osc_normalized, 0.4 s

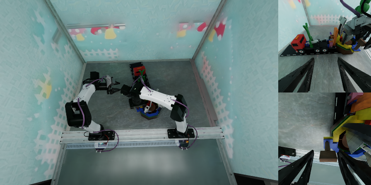R 180 24 144, 2 1 -100, 22 -97 -1, 60. L 326 161 187, 18 -92 -35, -98 -18 -2, 56. Camera -148 6 953, 48 0 -88, -2 -100 -1

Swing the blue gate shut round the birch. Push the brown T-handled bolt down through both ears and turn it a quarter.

[-0.005, 0.003, 0.187, 0.008, 0.003, 0.001, -0.28, 0.000, 0.000, 0.000, 0.000, 0.000, 0.000, -0.22]
